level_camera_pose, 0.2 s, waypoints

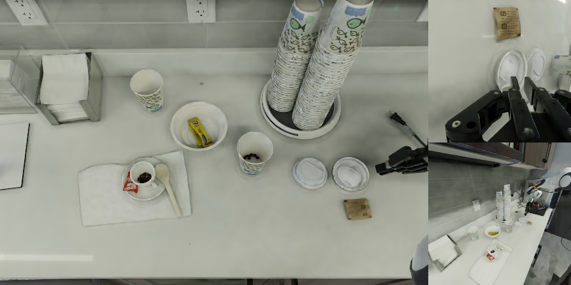R 409 821 335, -72 70 -3, -70 -72 0, 16. Camera 893, -1 89 45, 100 1 0
R602705334428570497430428500016

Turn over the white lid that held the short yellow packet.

R605711336429571501429429500016
